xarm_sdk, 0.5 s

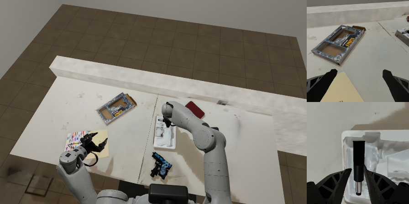R 547 -27 52, 17 2 -99, -99 2 -17, 28. L 358 398 153, 74 -33 -59, -39 -92 2, 82. Camera 77 49 1173, 48 3 -88, 8 -100 1
right.set_servo_cartesian([546.8, -27.4, 52.1, -170.2, 1.0, -90.8])
right.set_gripper_position(286)
left.set_servo_cartesian([358.3, 397.9, 152.6, 178.1, -53.8, -21.5])
left.set_gripper_position(850)

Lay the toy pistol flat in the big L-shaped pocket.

right.set_servo_cartesian([547.8, -28.1, 77.4, -169.8, 1.0, -91.1])
right.set_gripper_position(617)
